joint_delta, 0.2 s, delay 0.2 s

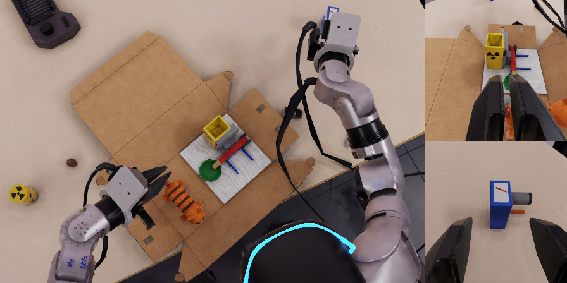R joints -41 -35 -4 13 57 42 -48, 402 -313 70, 71 -48 -51, -55 -83 0, 53. L joints -45 90 -46 -16 -70 3 -40, 264 94 142, 27 -87 -42, -95 -31 2, 8. Camera 123 67 918, 20 -9 -98, -41 -91 0

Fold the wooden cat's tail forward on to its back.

R500500500500500500500501 L518470484521528466504499
